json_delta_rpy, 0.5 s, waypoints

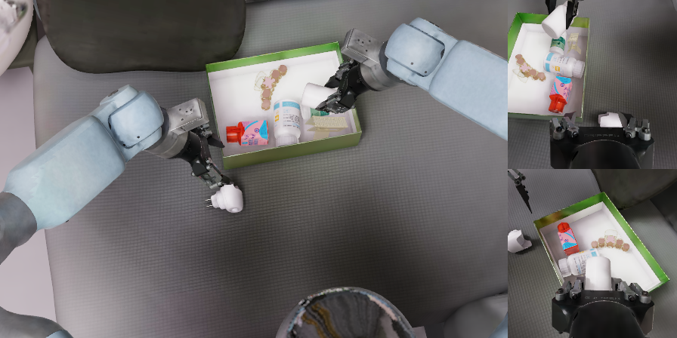R 624 -152 125, 25 38 -89, 88 -48 4, 44. L 526 49 112, 3 -48 -88, -100 -6 0, 74. Camera -45 97 1477, 37 -7 -92, -17 -99 0

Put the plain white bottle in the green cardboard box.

{"right": {"position": {"x": 70.0, "y": 3.8, "z": 0.3}, "rotation": {"roll": -1.3, "pitch": -0.6, "yaw": 2.2}, "grip": 0.33}, "left": {"position": {"x": -32.0, "y": 22.2, "z": -10.0}, "rotation": {"roll": -0.1, "pitch": -0.1, "yaw": 2.7}, "grip": 0.78}}
